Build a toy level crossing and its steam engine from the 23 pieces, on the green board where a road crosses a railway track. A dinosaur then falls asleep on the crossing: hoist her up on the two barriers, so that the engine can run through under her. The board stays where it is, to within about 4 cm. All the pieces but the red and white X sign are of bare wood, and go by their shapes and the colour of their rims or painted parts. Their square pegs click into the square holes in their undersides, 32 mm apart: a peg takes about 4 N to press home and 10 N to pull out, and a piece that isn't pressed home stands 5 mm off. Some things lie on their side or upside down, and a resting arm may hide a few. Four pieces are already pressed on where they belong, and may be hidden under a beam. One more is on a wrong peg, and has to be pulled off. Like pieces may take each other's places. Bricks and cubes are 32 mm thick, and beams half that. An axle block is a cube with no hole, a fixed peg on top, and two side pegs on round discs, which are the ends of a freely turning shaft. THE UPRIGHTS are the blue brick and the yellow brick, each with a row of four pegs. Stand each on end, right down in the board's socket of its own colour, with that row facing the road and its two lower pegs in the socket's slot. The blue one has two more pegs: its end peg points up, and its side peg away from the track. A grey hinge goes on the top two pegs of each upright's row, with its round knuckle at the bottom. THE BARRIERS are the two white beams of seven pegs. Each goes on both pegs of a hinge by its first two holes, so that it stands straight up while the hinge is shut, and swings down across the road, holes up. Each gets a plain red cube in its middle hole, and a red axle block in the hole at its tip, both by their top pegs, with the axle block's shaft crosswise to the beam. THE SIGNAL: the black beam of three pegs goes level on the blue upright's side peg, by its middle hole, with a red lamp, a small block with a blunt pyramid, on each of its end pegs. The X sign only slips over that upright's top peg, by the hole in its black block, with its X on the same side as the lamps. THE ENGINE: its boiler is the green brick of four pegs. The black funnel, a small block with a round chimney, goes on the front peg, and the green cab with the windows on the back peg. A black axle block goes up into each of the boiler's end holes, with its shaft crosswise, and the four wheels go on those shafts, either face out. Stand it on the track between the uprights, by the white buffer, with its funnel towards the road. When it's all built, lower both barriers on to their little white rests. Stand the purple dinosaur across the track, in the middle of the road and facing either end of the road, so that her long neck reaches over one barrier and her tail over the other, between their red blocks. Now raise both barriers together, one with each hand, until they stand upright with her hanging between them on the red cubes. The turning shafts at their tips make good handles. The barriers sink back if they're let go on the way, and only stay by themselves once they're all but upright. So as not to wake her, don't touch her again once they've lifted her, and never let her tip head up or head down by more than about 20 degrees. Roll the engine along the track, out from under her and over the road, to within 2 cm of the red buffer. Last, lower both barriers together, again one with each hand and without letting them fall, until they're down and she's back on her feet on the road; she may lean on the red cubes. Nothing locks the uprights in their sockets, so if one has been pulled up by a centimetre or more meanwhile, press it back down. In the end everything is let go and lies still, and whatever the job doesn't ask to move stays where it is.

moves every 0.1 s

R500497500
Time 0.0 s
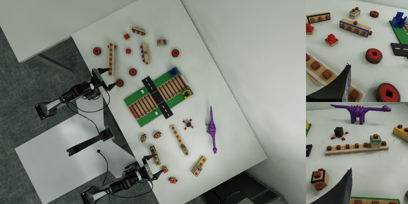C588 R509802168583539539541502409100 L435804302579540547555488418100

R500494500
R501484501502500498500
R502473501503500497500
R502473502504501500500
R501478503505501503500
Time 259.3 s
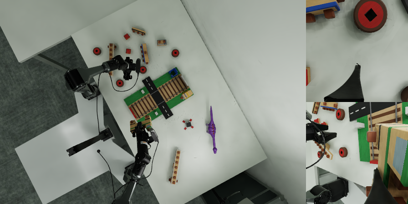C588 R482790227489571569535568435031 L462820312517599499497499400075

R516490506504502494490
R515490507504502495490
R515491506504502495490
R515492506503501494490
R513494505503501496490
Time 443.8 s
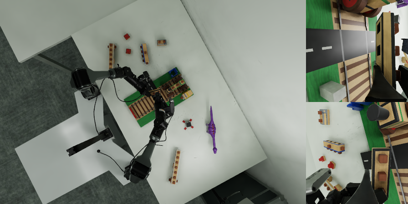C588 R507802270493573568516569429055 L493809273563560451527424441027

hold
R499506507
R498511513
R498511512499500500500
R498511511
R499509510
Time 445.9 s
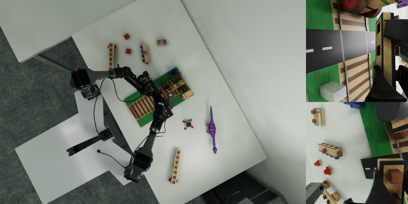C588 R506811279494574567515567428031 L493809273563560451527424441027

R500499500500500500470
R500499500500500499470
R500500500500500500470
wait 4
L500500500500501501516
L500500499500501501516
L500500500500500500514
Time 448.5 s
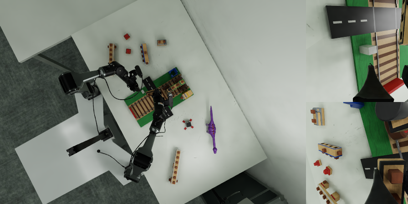C588 R506811279494574567515567428031 L473806284541585467536452420041

L495497536525496504500
L498493538526495501500
L503488540526495498500
L506484541526496495500
L507486530518497495500
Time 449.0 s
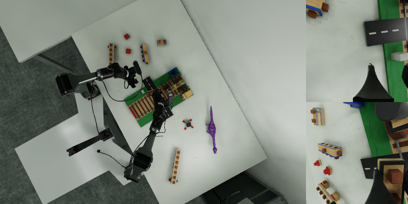C588 R506811279494574567515567428031 L471805298537593498540482410041

L508485527516497494500
L508485525514497493500
L508484525514497492500
L508485522512498493500
L506488519509499494500
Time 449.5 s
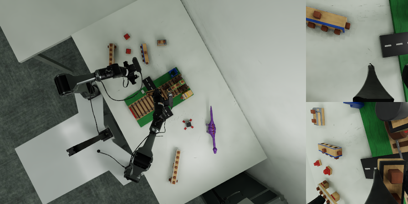C588 R506811279494574567515567428031 L472802306540591513540495409041

L505491516507499494500
L505492515506499494500
L504493515506499495500
L502495514506500496500
L501495514505500496500
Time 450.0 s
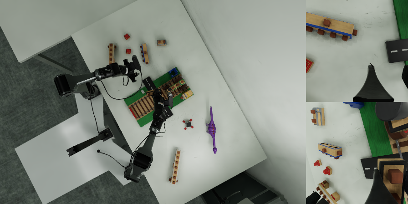C588 R506811279494574567515567428031 L472801310543589518541498409041

L501495511504500496500
L502495508504500496500
L503495505503500496500
L503495505502499497500
L503495504502499497500
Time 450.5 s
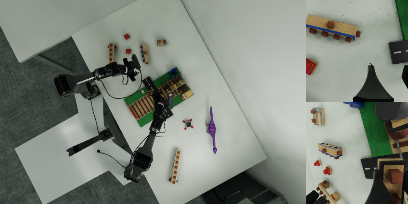C588 R506811279494574567515567428031 L472801311544588519540500409041

L503495504502499497500
L503496504502499497500
L502497503
hold
hold
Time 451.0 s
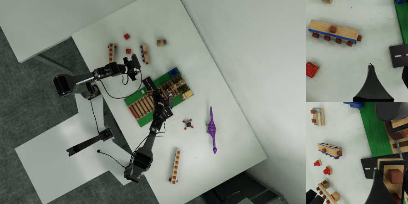C588 R506811279494574567515567428031 L473800312546586521541500409041

hold
hold
R493492496498497499490
R486484492495495499490
R477485481489491498490
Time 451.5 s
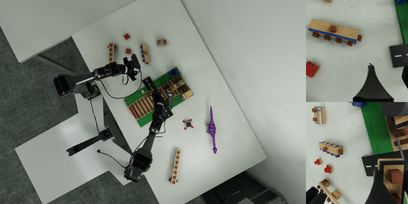C588 R504808278493575566517566427031 L473800312546586521541500409041

R470491471484488496490
R476499475487490497490
R480506470485491495490
R481509464483492494490
R483513455479492491490
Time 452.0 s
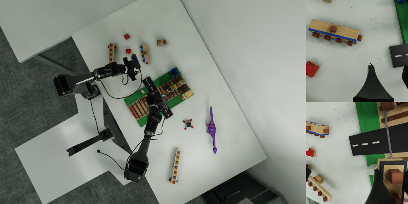C588 R496806268491586550530551419031 L473800312546586521541500409041

R485516451477492490490
R491518449476494488490
R496520449477495487490
R501521450478496486490
R503522453480497487490
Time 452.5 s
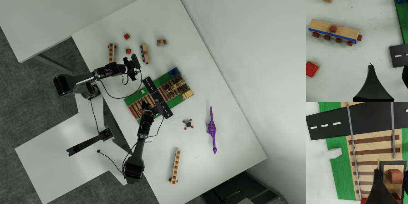C588 R492811251503597525543521412031 L473800312546586521541500409041

R504516466486498490490
R504518473489498492490
R504519477491498493490
R504520478491499493490
R504516483493499494490
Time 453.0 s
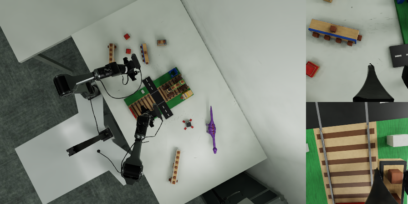C588 R493817241513598512547505412031 L473800312546586521541500409041

R503515488496499496490
R502515491497499497490
R501515492497499498490
R501514493497499498490
R501515493497499499490
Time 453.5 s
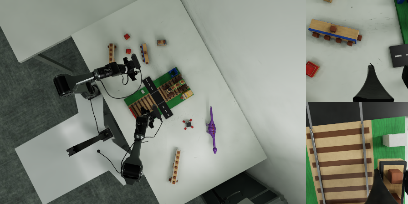C588 R494820240515598512547503412031 L473800312546586521541500409041

R500516492496499499490
R500516492496499499490
R501513493496499499490
R501510494497499499490
R501509494497499499490
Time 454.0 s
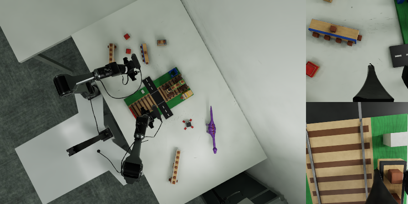C588 R494823239515598511547502412031 L473800312546586521541500409041

R501508494497499499490
R501507494497499499490
R500507494497500499490
R500506495
R500504496
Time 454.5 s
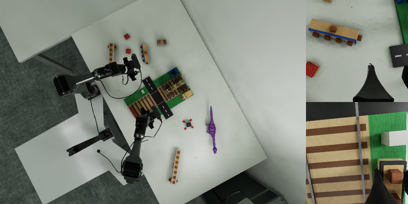C588 R494824238516598509548500412031 L473800312546586521541500409041

R500502498
hold
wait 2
R500505500 L498495502499497501500
R500510500 L496491505498494502500
R500512500 L492493511497487503500
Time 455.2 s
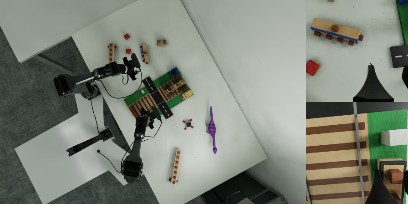C588 R494827237516598508548500412031 L473799313545587522545500411041

R500511500 L489496515496482504500
R500507501 L487502517496479505514
R500503501 L487507519497478505514
R500501501501499499518 L486512519497477506508
R500500500501499499518 L486514520497477505500
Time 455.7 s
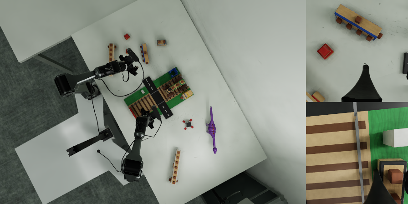C588 R494829237517598508548499412039 L468800320534589530568499427055

R500500500500500500515 L485515520498476505500
L485515521499476504500
R498486499 L485516521500476504500
R496474497 L485516522500476503500
R498461494501503500500 L485517521501477502500
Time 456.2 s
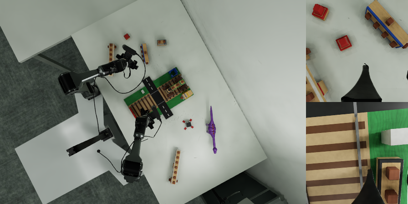C588 R494825237517598509548500412047 L463804329521589540588500452055

R501455491503505501500 L485518521501478502500
R502466492503505501500 L488515515501484502500
R506468488505508501500 L489515514501485502500
R512467483507512502500 L489516514501485501500
R514467481507513502500 L489516514501486501500
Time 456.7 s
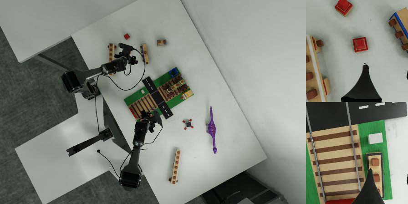C588 R496811234519597515540507409047 L459809335511588546597501474055

R515469476508515502500 L489519516502485500500
R515470473509516502500 L489521518502484500500
R513476476508514502500 L491520516502486500500
R513477473509515502500 L492522515502489500500
R514477470510516502500 L493524514501492500500
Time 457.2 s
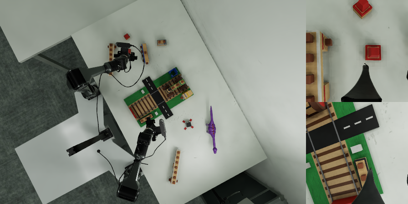C588 R503800224522595523522518404047 L456815341504586550600500493055

R511480473509514502500 L494522511500494501500
R512480473510514502500 L496515506500497501500
R512480470511515502500 L497508502
R510483473509513501500 L497505501
R509484474509512501500 L497505500
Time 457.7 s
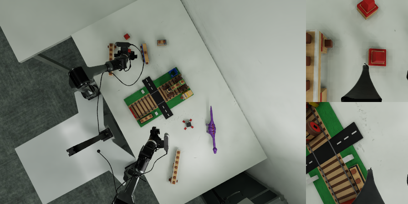C588 R508792212526592530503530405047 L455819343503586551600498496055

R508486475509511500500 L497505500
R507488475509510500500 L497505500
R506489479508509500500 L497504500
R504493488505505500500 L497503500
R503494490504503500500 L498502500
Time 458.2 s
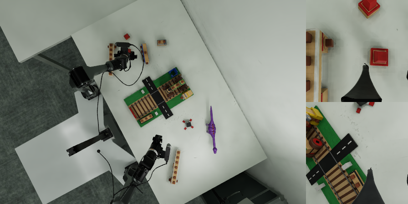C588 R511788204531589534492538408047 L455820343502586551600500496055

R502495490503502500500
R502495490503502500500
R502495491503501500500
R501496491502501501500
R501496491
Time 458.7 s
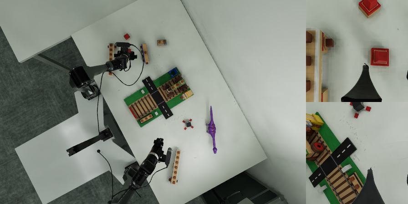C588 R512786200532587536489541410047 L455820343502586551600500496055

R500497491502501501500
R499498492
R498499495
R498499497
R497500498
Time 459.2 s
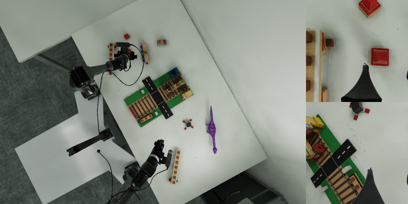C588 R513786198533587537488543410047 L455820343502586551600500496055

R497500498
R497500498
R498500499
hold
hold
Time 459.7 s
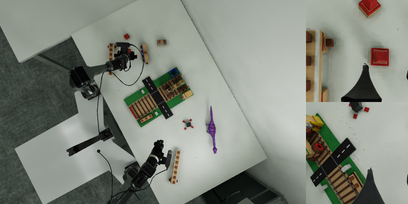C588 R512786198532587537488543410047 L455820343502586551600500496055

hold
hold
L500507504500501500500
L499515508500502500500
L500520511500503500500
L502520511500504500500
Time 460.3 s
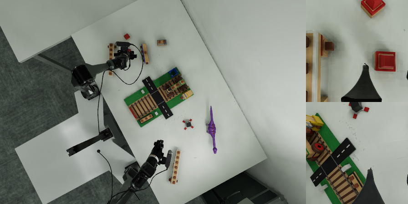C588 R512786198532587537488543410047 L454825346502586551600501495055

L503516510500503499500
L503513508
L503511507
L503509505
L502506503
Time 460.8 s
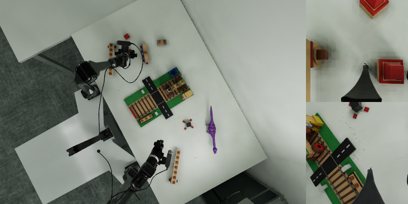C588 R512786198532587537488543410047 L454830349503586550600501493055

L502502502
L502500501
hold
L502500500500501500460
L502500500500501500460
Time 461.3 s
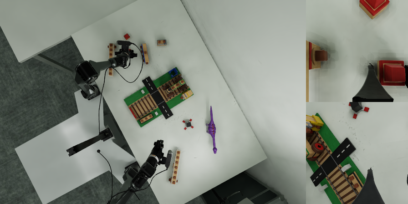C588 R512786198532587537488543410047 L454830349503586550600501493036

L502500500500501500460
L502499500500501500470
L501499500500501500470
L501499500500501499470
L500488500
L499478500500500500490
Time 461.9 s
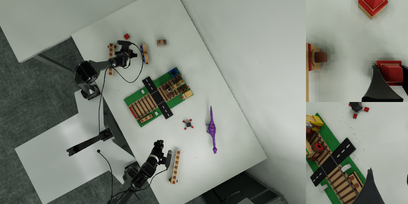C588 R512786198532587537488543410047 L455830349504586550600501491031

L511469492501503501490
L523464485502506501490
L529470476502508503490
L530478471502510503490
L528483470502509503490
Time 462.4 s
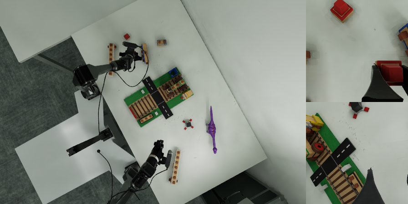C588 R512786198532587537488543410047 L465820342508586551598503480031

L526485468502509502490
L526486467502508502490
L525487466502508502490
L524487465502508501490
L522490464502508502490
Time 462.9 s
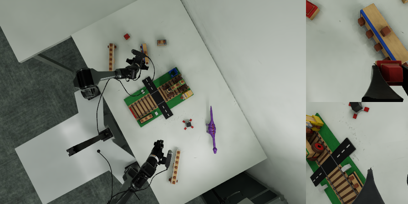C588 R512786198532587537488543410047 L478816328515584552593506464031

L520491464502508502490
L518492463503508502490
L516494462503508502490
L516494462503508502490
L514494461503508502490
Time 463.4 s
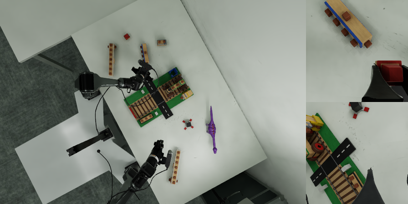C588 R512786198532587537488543410047 L486814312521583551587508451031

L513493461503508502490
L511494461504508501490
L509494460504508501490
L508494459504508501490
L507494460504507501490
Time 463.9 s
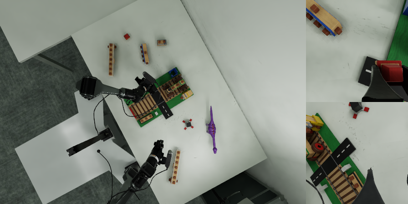C588 R512786198532587537488543410047 L492812294528582550578511439031

L505494460504507501490
L503495459504507500490
L502495459504508500490
L500495459504508500490
L498495459504508499490
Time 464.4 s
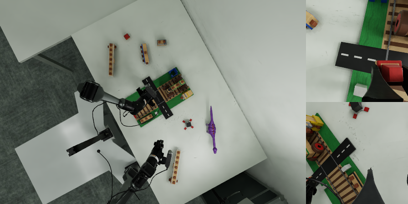C588 R512786198532587537488543410047 L494811276535580548569513428031

L497495459505507499490
L495496459505507499490
L494497460504507499490
L492497460504507499490
L491498462504507498490
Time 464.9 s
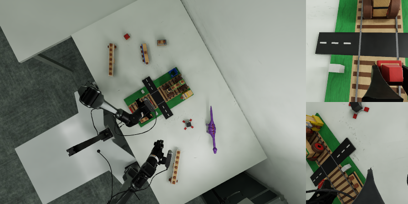C588 R512786198532587537488543410047 L493811257542578546558515420031

L490499466504506498490
L491499472504505498490
L492499479503503498490
L494498486503502498490
L495500490503501498490
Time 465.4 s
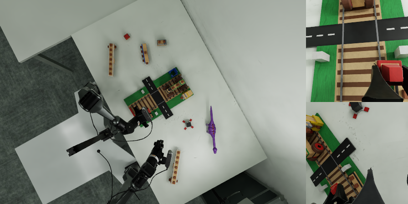C588 R512786198532587537488543410047 L490812246548576543551516415031

L495501493
L495502494502500499490
L496502496
L496502496502500499490
L496502496
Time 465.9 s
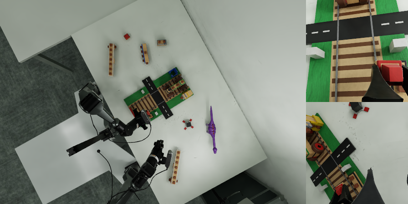C588 R512786198532587537488543410047 L489814243549576543549516415031

L496502495502501499490
L496501498
L497500500
L498500502
L498500502
L498500502
L497500502
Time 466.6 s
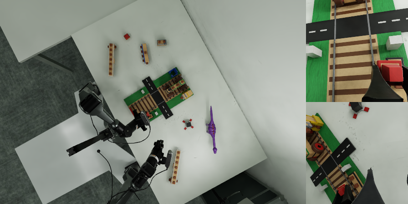C588 R512786198532587537488543410047 L489815241550575543548517414031

L498500503
L498499503
L499499502
L499499502
L499499502
